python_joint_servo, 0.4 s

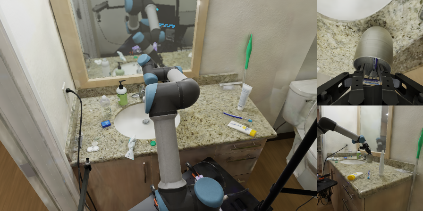R joints -212 -46 66 -121 -126 -124, 673 -438 114, -17 -58 -79, 98 -8 -15, 27. Camera -204 453 995, 56 -51 -65, -67 -74 0
arm.servo_j([-3.705, -0.806, 1.149, -2.119, -2.192, -2.166])
arm.gripper.move(0.027)

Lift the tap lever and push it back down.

arm.servo_j([-3.698, -0.814, 1.148, -2.106, -2.198, -2.158])
